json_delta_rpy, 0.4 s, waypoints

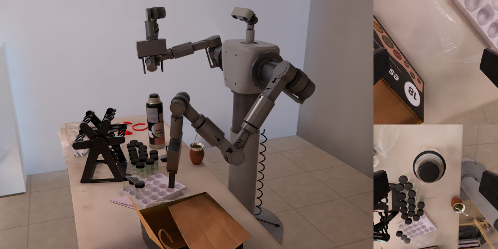R 394 -398 464, -6 2 -100, -99 8 6, 94. L 528 373 185, 3 -13 -99, -41 -91 10, 94. Camera 939 1680 916, -32 -88 -34, -94 34 0

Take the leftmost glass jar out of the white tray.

{"right": {"position": {"x": -0.7, "y": -0.9, "z": -1.7}, "rotation": {"roll": -0.2, "pitch": 0.1, "yaw": 0.0}}, "left": {"position": {"x": 44.4, "y": -56.2, "z": -16.3}, "rotation": {"roll": -5.7, "pitch": -6.8, "yaw": -22.3}}}
